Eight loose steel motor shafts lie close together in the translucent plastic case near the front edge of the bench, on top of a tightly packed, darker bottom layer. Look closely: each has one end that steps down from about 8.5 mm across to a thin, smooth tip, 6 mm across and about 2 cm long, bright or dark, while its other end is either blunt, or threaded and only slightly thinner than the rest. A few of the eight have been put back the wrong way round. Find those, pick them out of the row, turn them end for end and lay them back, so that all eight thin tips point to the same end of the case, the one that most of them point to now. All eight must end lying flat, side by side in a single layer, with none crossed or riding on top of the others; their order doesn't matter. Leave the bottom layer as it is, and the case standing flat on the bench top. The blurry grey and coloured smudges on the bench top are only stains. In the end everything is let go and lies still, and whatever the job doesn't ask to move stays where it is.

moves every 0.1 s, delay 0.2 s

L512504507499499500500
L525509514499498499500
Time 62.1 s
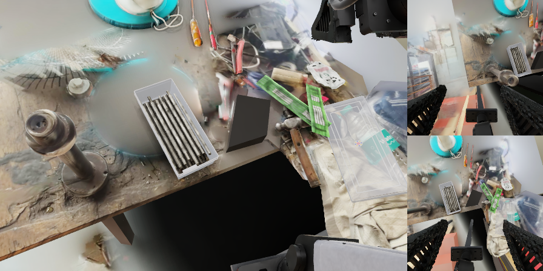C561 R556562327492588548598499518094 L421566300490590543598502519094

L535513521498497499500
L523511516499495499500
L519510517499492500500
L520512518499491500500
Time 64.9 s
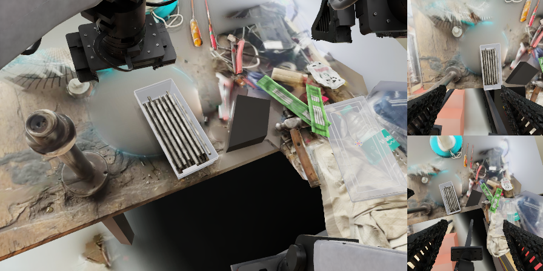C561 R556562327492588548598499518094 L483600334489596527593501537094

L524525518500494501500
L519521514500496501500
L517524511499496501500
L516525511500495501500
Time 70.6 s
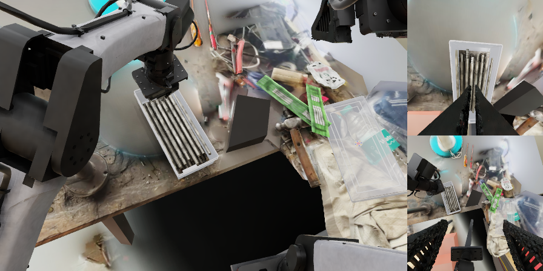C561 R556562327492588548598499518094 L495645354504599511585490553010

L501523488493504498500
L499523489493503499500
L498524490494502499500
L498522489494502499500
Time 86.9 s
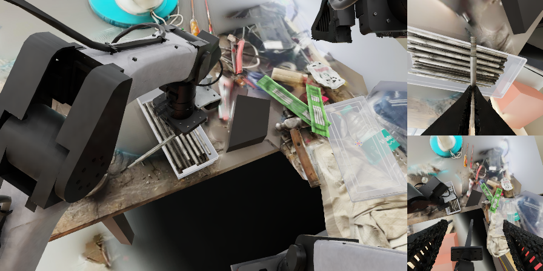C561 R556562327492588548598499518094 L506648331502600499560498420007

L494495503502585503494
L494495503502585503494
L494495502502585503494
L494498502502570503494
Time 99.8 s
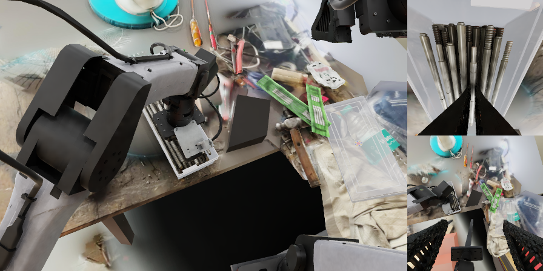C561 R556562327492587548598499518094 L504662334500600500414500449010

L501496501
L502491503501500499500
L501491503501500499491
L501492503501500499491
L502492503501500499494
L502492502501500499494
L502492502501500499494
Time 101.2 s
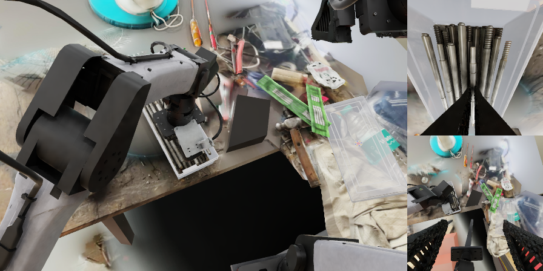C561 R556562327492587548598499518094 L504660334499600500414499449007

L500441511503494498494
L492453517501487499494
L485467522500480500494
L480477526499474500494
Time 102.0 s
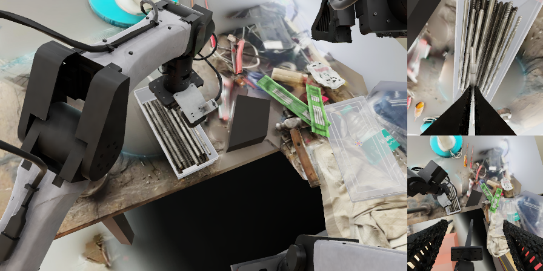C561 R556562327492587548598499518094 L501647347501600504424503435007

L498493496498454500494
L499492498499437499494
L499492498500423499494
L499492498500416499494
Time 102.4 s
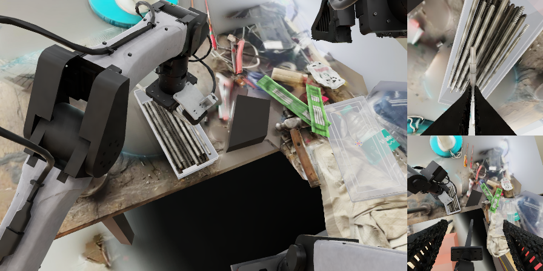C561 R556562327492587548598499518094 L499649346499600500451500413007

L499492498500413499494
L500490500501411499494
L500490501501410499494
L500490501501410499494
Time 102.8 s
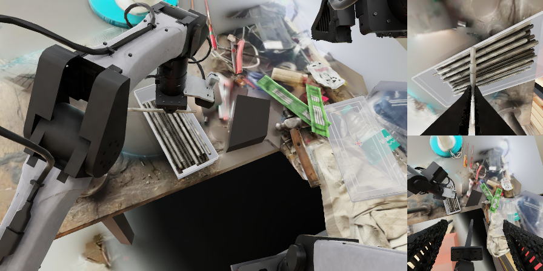C561 R556562327492587548598499518094 L500650346498600499515500401007

L500490501501409499494
L500490501501409499494
L500490501501409499494
L500490501501408499494
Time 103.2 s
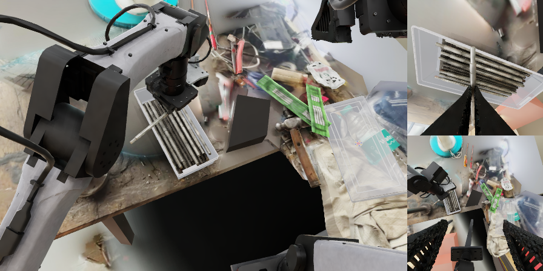C561 R556562327492587548598499518094 L500650346498600499587502450007

L500493501501424499494
L500497501501439499494
L500500501501456499494
L501501502501468499494
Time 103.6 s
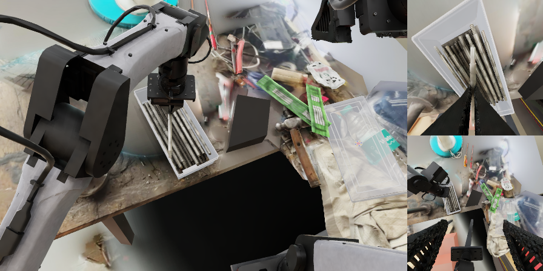C561 R556562327492587548598499518094 L500650347497600498598503519007

L502501505502476498494
L503501506503481498494
L502503505502486498494
L502503504502490498494
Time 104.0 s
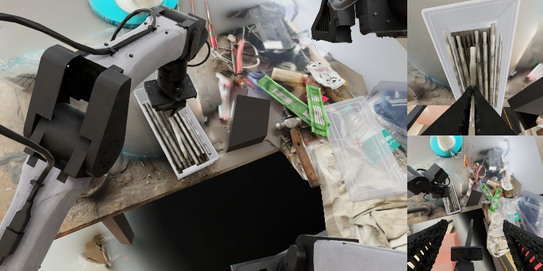C561 R556562327492587548598499518094 L499651346497600497592504539007

L502501504502492498494
L502500504501493498494
L502497505502493498494
L502496505502494498494
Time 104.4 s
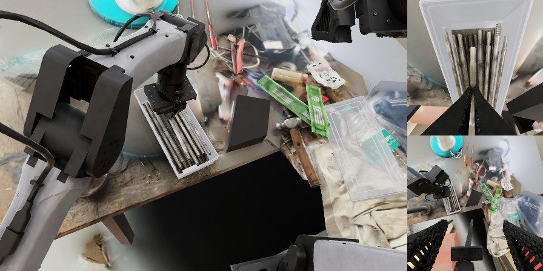C561 R556562327492587548598499518094 L499654346497600497590504543007

L502496505502494498494
L502496505502494498494
L502496504501494498494
L502496504501494498494
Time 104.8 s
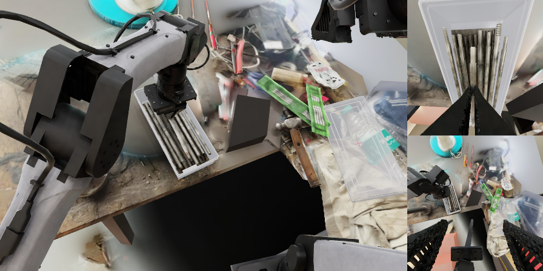C561 R556562327492587548598499518094 L499654346497600498590504543007

L502496504501494498494
L502496504501494498494
L502496504501494498494
L501496504502495499494
L501496504502496499494
L501496504
L501496504
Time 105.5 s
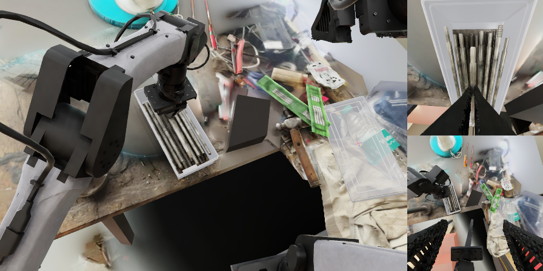C561 R556562327492587548598499518094 L499654346497600498588503547008

L501496504
L501496504
L501496504
L501496504
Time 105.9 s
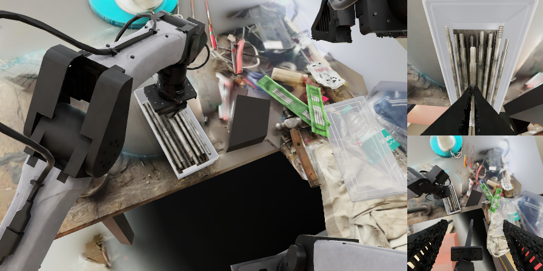C561 R556562327492587548598499518094 L499654346497600498588503548008

L501496504
L501496503
L501496503
L501497503
L500496502
L500496502
L500496502
L501496502
L501496502
L500502500
L499507499
L499507498
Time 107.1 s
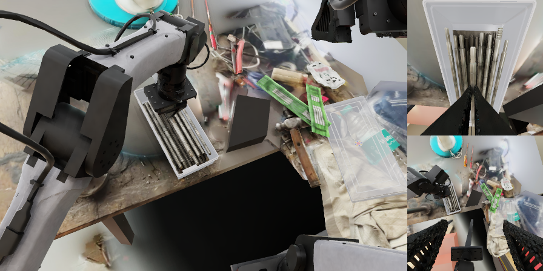C561 R556562327492587548598499518094 L500654347498600498587503548007

L498508497
L499506500
L499506499
L499505498
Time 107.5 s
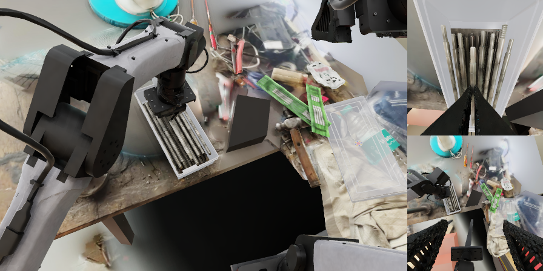C561 R556562327492587548598499518094 L499657347498600499587502548007

L499506498
L499506498
L499506498
L498506496
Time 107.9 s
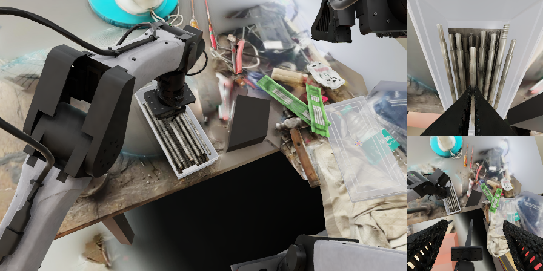C561 R556562327492587548598499518094 L500658347499600500587501548007

L498506497
L498506496498500500514
L498505496
L498505496
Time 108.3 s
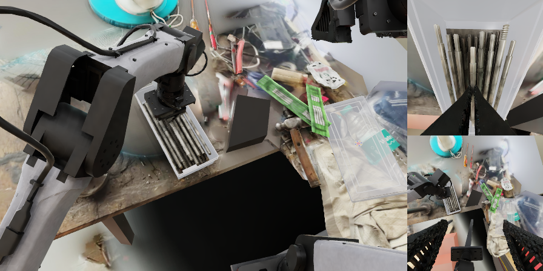C561 R556562327492587548598499518094 L500659347499600500587501549009

L498505496498501500491
L499505495498501500490
L499505495498501500494
L499505495
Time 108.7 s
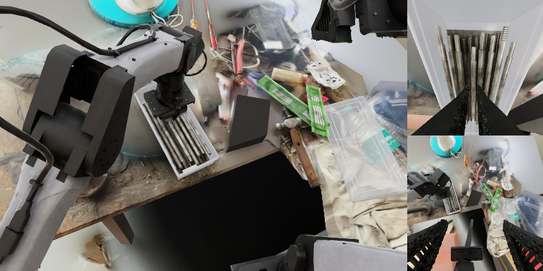C561 R556562327492587548598499518094 L499659347499600500587501549014

L499505495
L499505495
L499505495
L499505495
L499505495
L499505495
L499505495
L499505495
L499505495
L499504496
L499503497
L500502499
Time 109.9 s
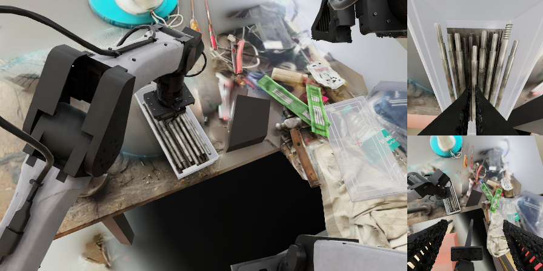C561 R556562327492587548598499518094 L499660347499600499587501549010

L499502499
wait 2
L501489503501500500500
L503477506503500499500
L505469508503500498500
L507461509504500498500
L518463507503500496500
L527469502501501496500
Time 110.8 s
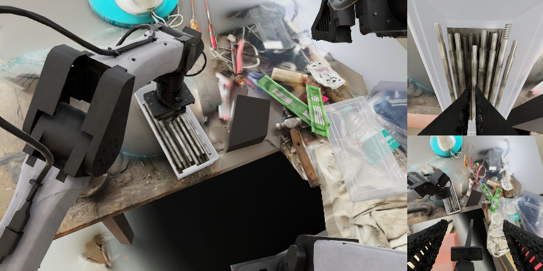C561 R556562327492587548598499518094 L500657348500600501587500549010

L531474504502501494500
L531484504502500493500
L521496496499500496500
L508506495497500498500
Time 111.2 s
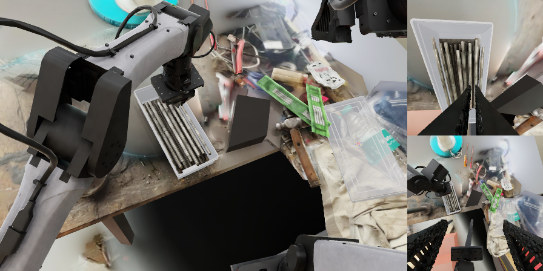C561 R556562327492587548598499518094 L507648353507599507587490548010

L499510496
L497509498
L499511498
L500510501
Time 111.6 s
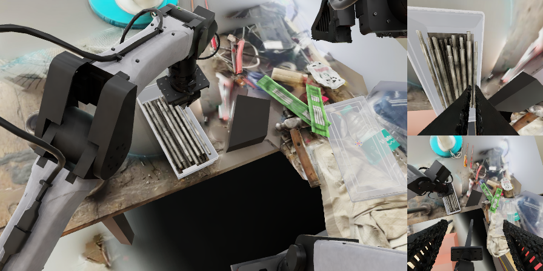C561 R556562327492587548598499518094 L509650352508600505587490548010

L501510502
L502510501
L502511500
L502511500
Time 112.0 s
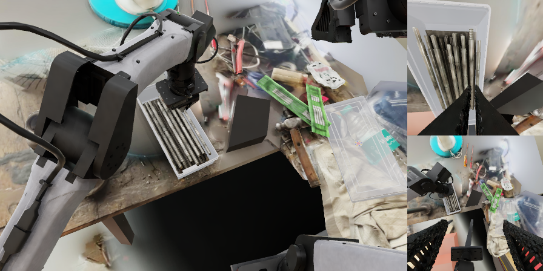C561 R556562327492587548598499518094 L508653352508600504587491548010

L502509501
L502508501
L502506501
L501505500
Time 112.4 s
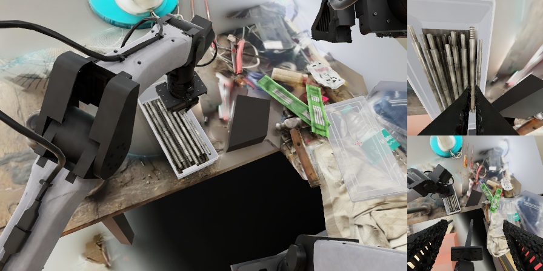C561 R556562327492587548598499518094 L508655352508600504587491548010

L501504500
L501504500
L502502501
L502502501
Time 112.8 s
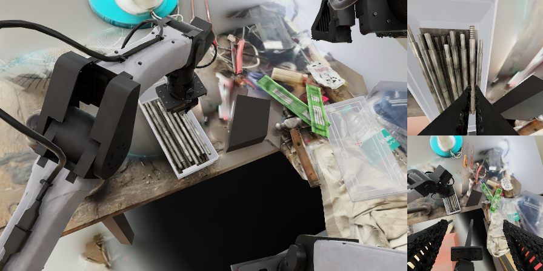C561 R556562327492587548598499518094 L508656352508600504587491548010

L501502501
L501502501
L501502501
L502502501
L501502500
L501502501
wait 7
L501498501
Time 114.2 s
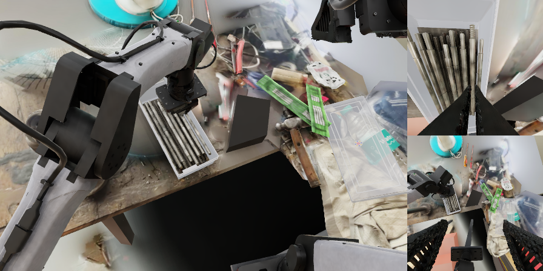C561 R556562327492587548598499518094 L508657352508600504587491548010

L501498501
L501498501
L501498501
hold
L501498501
L501498501
L501498501
L501502500
L500505500
L500508499
L499511497
L499511496
L499511497
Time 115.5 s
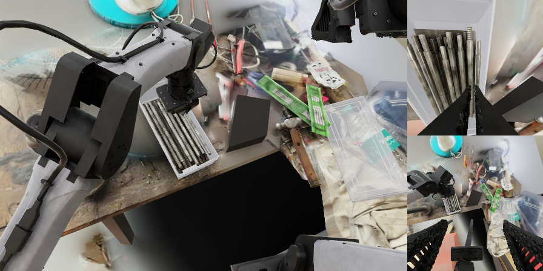C561 R556562327492587548598499518094 L509657352509599505587489548010

L499512497
L498512496
L498512496
L498509496
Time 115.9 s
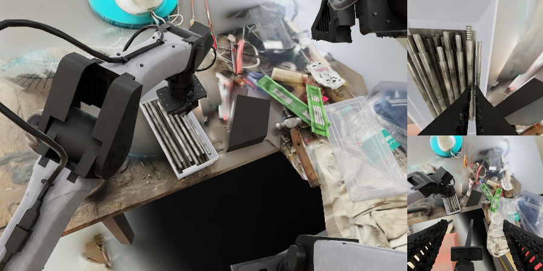C561 R556562327492587548598499518094 L509660352509599506587489548010

L498508495
L498508495
L498508495
L498508495
L498508495
L498508495
L497508495
L498508495
L498508495
L498508495
L497508495
L498508495
L498508495
L498508495
L498508495
L498508495
L498508495
L499496498500500500500
L501483501501500499500
L501475501
L501466503
L501465501500500500500
L500465500499500500500
L501469501500500499500
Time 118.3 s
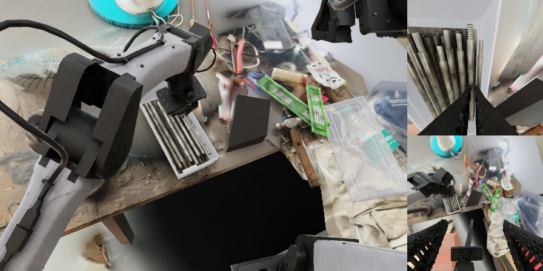C561 R556562327492587548598499518094 L509658353509599506587489548010

L500474500501500499500
L500484499
L500491500
L500494500
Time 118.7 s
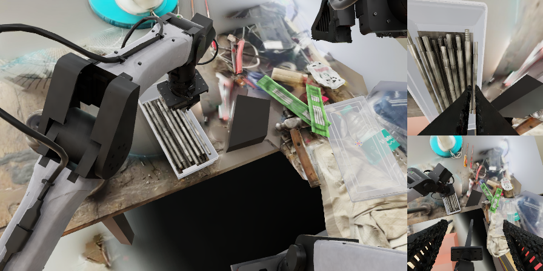C561 R556562327492587548598499518094 L509655353510599505587489548010

L501491504503500499500
L503488506504500498500
L503487508504500498500
L503490506503500499500
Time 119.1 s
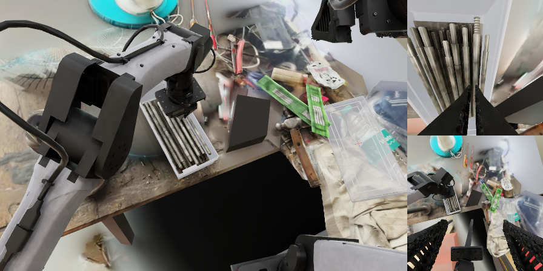C561 R556562327492587548598499518094 L508659350508600502587492548010

L502491505
L502492505
L502492504
L501493503
